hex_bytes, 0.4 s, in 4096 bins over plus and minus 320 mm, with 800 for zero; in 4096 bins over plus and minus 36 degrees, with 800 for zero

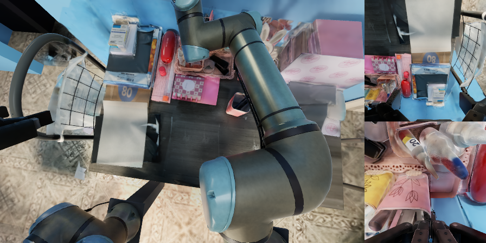R 14 565 514, 8 87 48, -99 1 15, 3. L -311 250 59, 7 87 49, -99 0 13, 88. Camera 688, -7 98 16, 100 7 0

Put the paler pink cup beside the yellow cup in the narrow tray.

8157FB816800800800FF4800800800800800800000
